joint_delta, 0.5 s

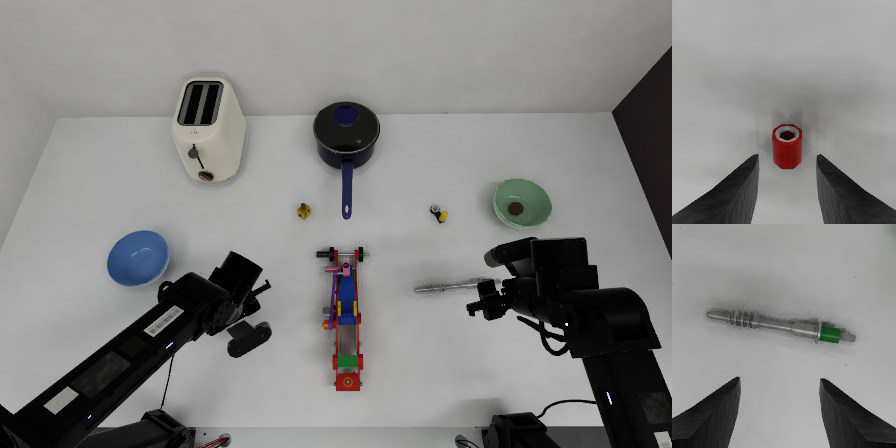R joints 4 61 65 -67 -4 -9, 246 -274 159, 40 11 -91, 24 -97 -1, 45. L joints -29 80 50 -50 -13 122, 245 214 41, 22 12 -97, -50 87 -1, 29. Camera 56 -1 805, 44 1 -90, 0 -100 -1

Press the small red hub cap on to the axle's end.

R500500500500500500501 L509519477539507510502
